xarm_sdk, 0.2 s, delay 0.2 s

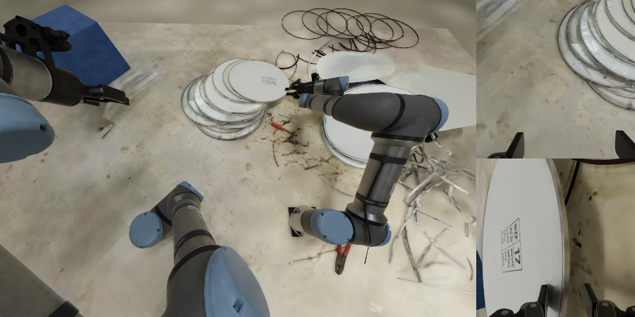R 802 -341 57, 37 75 -55, -24 -49 -84, 38. L 373 385 429, 48 -2 -88, 0 -100 2, 87. Camera 65 21 772, 34 -3 -94, -2 -100 2
right.set_servo_cartesian([802.0, -341.0, 57.2, -123.0, 0.2, -26.4])
right.set_gripper_position(367)
left.set_servo_cartesian([372.9, 384.7, 428.8, 178.7, -28.5, 0.8])
left.set_gripper_position(848)

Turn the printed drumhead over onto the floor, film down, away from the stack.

right.set_servo_cartesian([793.2, -356.8, 57.6, -122.9, 0.2, -26.5])
right.set_gripper_position(364)
